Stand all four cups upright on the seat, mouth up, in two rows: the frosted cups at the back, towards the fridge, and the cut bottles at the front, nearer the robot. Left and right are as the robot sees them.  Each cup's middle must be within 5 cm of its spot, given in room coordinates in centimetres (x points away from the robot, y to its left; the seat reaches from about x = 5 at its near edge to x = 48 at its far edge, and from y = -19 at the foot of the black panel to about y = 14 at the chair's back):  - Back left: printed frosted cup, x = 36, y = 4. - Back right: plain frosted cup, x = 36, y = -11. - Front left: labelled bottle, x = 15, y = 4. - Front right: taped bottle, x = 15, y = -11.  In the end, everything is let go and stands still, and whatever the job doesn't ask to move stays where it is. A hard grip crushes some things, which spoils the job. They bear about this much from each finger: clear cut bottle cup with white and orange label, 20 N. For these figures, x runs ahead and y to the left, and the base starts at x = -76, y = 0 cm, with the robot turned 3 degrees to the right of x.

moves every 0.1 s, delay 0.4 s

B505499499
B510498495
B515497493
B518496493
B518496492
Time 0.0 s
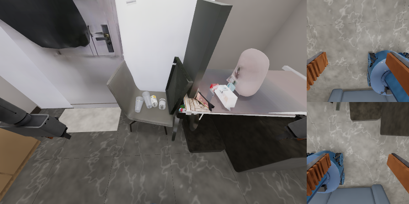C548 R621594288500599512600500499068 L399611296501600509600499498068 E500548

B518495491
B518495491
B518495491
B518495491
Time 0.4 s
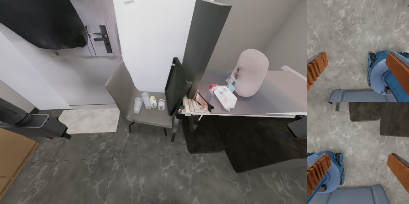C548 R621593288500599512600500499068 L399609298501600509600499497068 E500548

B518496491
B518496491
B518496492
B519495492
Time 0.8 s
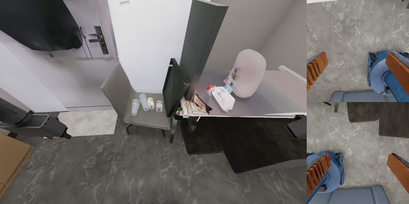C548 R623592289500599512600500499068 L402609298501600509600499497068 E500548

B519495491
B519495491
B519495491
B518495491
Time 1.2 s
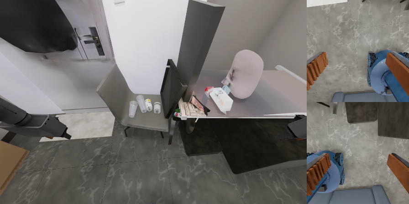C548 R625594290500599512600500500068 L403611295501600509600499499068 E500548

B518496492
B518496491
B518496491
B518495492
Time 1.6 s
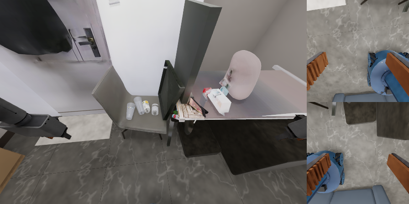C548 R622592290500599512600500499068 L400609299501600509600499497068 E500548

B518495491
B518495491
B518495491
B519496491
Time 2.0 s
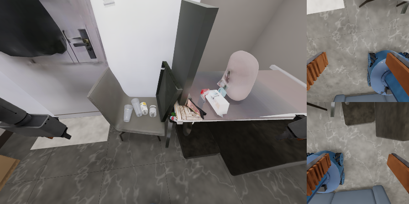C548 R620598288500599512600500499068 L399615296501600509600499498068 E500548

B519496492
B519496491
B518495491
B518495491
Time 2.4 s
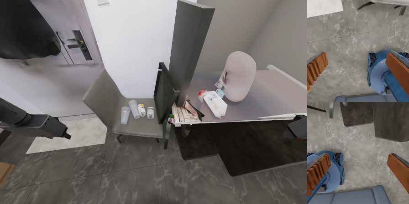C548 R624594290500599512600500499068 L403611299501600509600499498068 E500548

B518495491
B518496491
B519496492
B519496492
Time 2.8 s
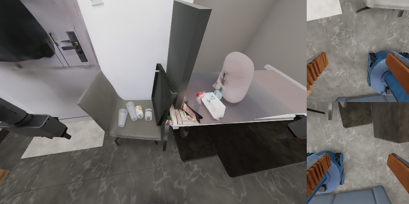C548 R623590291500599512600500499068 L401607299501600509600499498068 E500548

B519495491
B518495491
B518495491
B518495491
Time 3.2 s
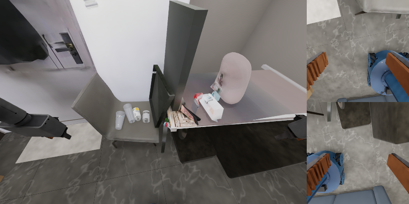C548 R623594291500599512600500500068 L401610297501600509600499498068 E500548

B518496491
B519496491
B519496492
B519495492
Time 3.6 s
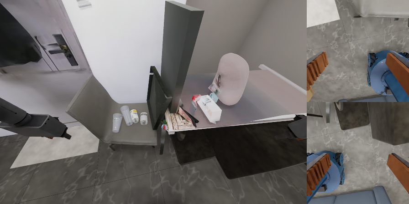C548 R625595292500599512600500499068 L404611301501600509600499497068 E500548

B518495491
B518495491
B518495491
B518496491
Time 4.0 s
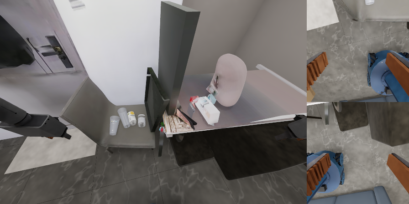C547 R625592291500599512600500499068 L403608298501600509600499498068 E500548

B519496492
B519496492
B519495491
B519495491
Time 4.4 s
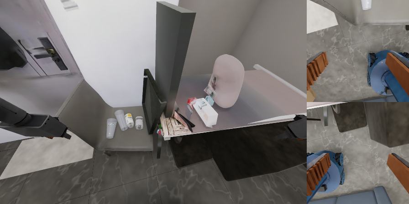C548 R623594289500599512600500499068 L402610299501600509600499497068 E500548

B518495491
B518496491
B518496492
B518496492
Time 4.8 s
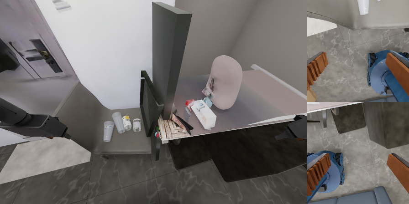C548 R623592291500599512600500500068 L402609297501600509600499499068 E500548

B519496491
B519495491
B519495491
B519495491
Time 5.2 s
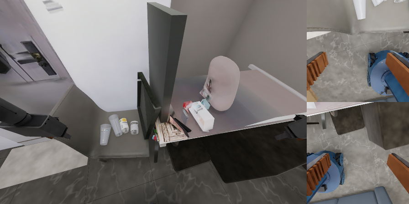C548 R622593287500599512600500500068 L400609294501600509600499498068 E500548

B518496491
B518496491
B518496492
B518495492
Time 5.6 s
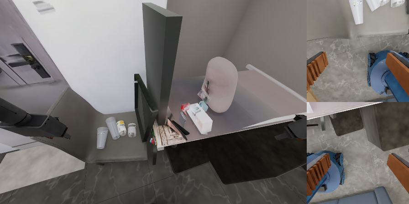C547 R625594289500599512600500500068 L403611296501600509600499498068 E500548

B519495491
B519495491
B519496491
B519496491
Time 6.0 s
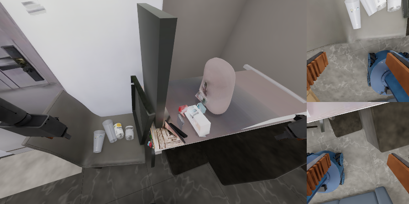C548 R623594291500599512600500499068 L402611299501600509600499497068 E500548

B518496492
B518496492
B518495491
B519496491
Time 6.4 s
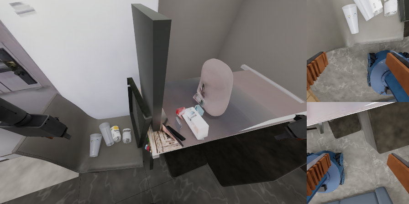C549 R621591292500599512600500499068 L399608302501600509600499497068 E500548

B519495491
B519496491
B519496491
B518496491
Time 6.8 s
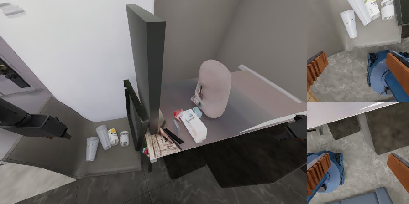C548 R623598287500599512600500498068 L402615298501600509600499496068 E500548

B518496491
B518495492
B518495492
B519495491
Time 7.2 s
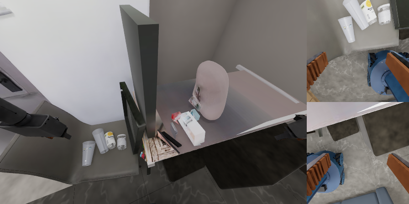C548 R623591290500599512600500500068 L401608297501600509600499498068 E500548

B519496491
B519496491
B519496491
B519496492
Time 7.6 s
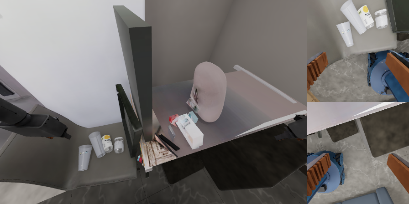C548 R628594291500599512600500499068 L406611300501600509600499497068 E500548

B518496492
B518496491
B518495491
B519495491
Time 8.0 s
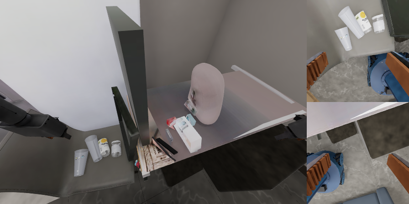C548 R623593291500599512600500500068 L401610297501600509600499498068 E500548

B519495491
B519496491
B519496491
B519496491
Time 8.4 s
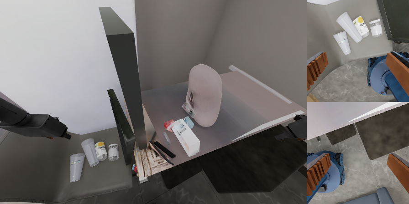C548 R621589286500599512600500499068 L399606295501600509600499497068 E500548

B519496491
B518496492
B518496492
B518496491
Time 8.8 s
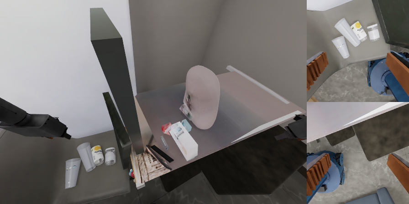C548 R623592289500599512600500500068 L402609296501600509600499498068 E500548

B519496491
B519495491
B519495491
B519495492
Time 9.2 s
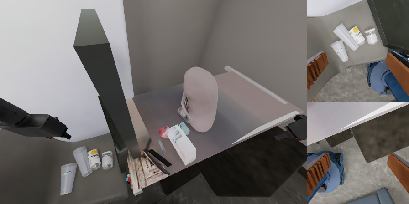C548 R619591289500599512600500499068 L398607298501600509600499497068 E500548

B519496492
B518496491
B518496491
B518496491
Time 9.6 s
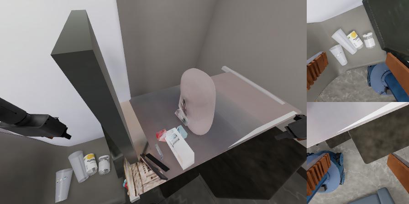C548 R623594290500599512600500499068 L401611299501600509600499497068 E500548

B519496491
B519496491
B519496492
B519496492
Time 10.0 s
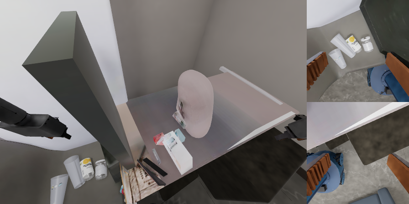C548 R624595284500599512600500500068 L402611292501600509600499498068 E500548

B519496491
B514497494
B509498496
hold
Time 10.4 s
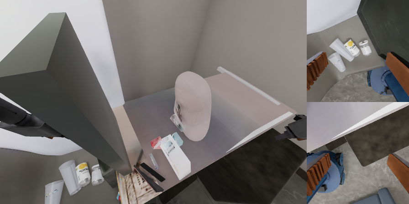C548 R623591290500599512600500499068 L402608299501600509600499497068 E500548

hold
hold
hold
E710654
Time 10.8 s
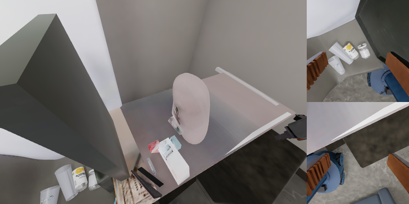C548 R622594293500599512600500499068 L400611302501600509600499497068 E500548

E710654
E663606
E593536
E524505
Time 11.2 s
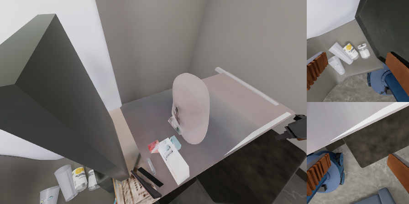C548 R622594293500599512600500499068 L400611301501600509600499498068 E505552

hold
hold
L500501500
L500504499500504500500
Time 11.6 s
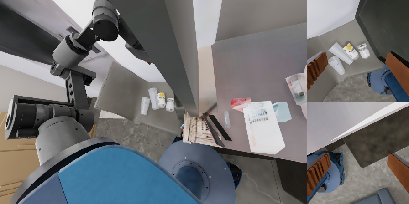C559 R632589209507599510582500443068 L453606341506600507581499442068 E542579

L500507499499508500500
L501510498499510500500
L501513497499512499500
L500516497499515499500
L499518496499517499500
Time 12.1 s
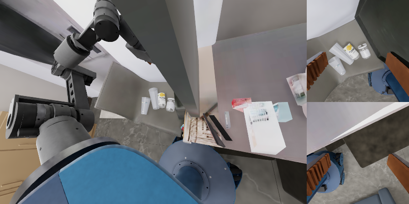C558 R632589209507599510582500443068 L454607341506600507579499439068 E542579

L499519495499518499500
L499520494499520499500
L499521494499521498500
L498521494500521498500
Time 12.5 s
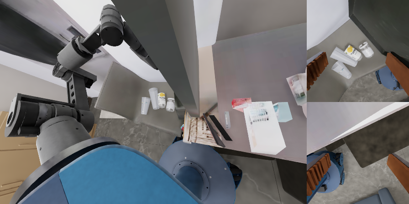C558 R632589209507599510582500443068 L454613340508600504564497423068 E542579

L497521493500521498500
L497521493500521497500
L497521493500521497500
L496520493501520498500
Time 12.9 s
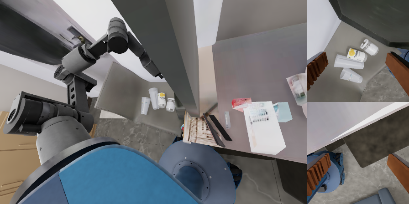C558 R632589209507599510582500443068 L453621337511599499536495407068 E542579

L496518493501518498500
L496516493501517498500
L496514494501515498500
L497512495501512498500
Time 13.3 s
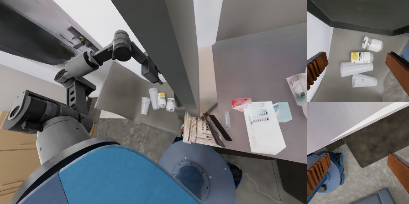C558 R632589209507599510582500443068 L452630334515599496502495400068 E542579

L497510496500510499500
L498507497500508499500
L499504498500504499500
L499501499
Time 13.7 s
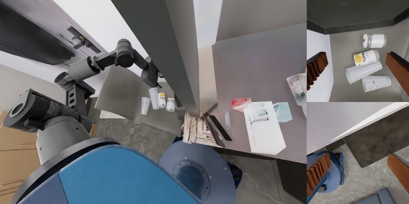C558 R632589209507599510582500443068 L451637331516598494477497403068 E542579

hold
hold
hold
hold
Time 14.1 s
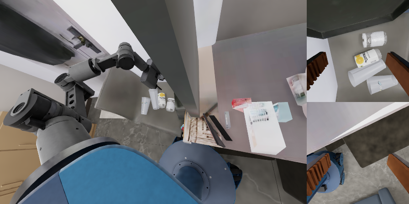C558 R632589209507599510582500443068 L450639330517598492467498406068 E542579

L500501500
L500503500500503500500
L500505499500506500500
L500507498500508499500
L500509498500510499500
L500511498500512499500
L501512497500514498500
L500514496500515498500
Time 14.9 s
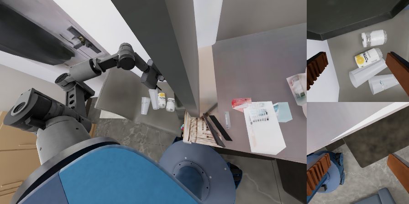C558 R632589209507599510582500443068 L450641330517598491461498408068 E542579

L499516496500517498500
L499517495500518498500
L500517495500518498500
L499518494500519497500
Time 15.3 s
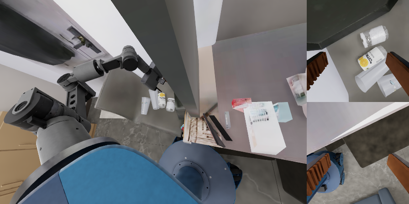C558 R632589209507599510582500443068 L450646329517598488443500418068 E542579

L498519494500520497500
L498520494500520497500
L498520493500520496500
L498519492500520496500
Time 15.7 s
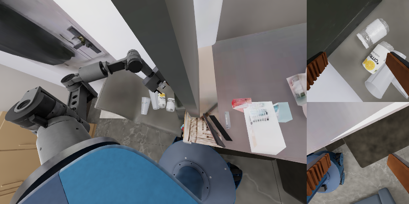C558 R632589209507599510582500443068 L450653327516597483421503438068 E542579

L498519492500519496500
L497519492500518496500
L497518493500517496500
L497517493501516496500
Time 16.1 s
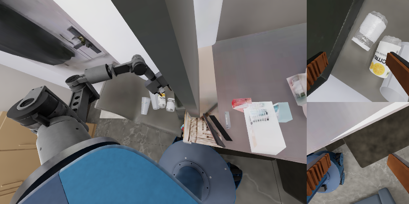C558 R632589209507599510582500443068 L448662324516596478406508467068 E542579

L497515493501515496500
L497514494500514496500
L497512494500512497500
L498510494500510498500
